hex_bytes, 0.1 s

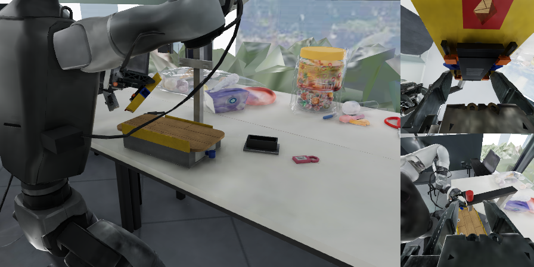R -48 47 742, -62 36 70, 76 2 65, 43. L -131 202 825, 96 25 16, -25 37 90, 64. Camera 359, 0 38 92, 100 0 0

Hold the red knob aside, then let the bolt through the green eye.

8008008008008008008077ED7CA8188CA792843BAE
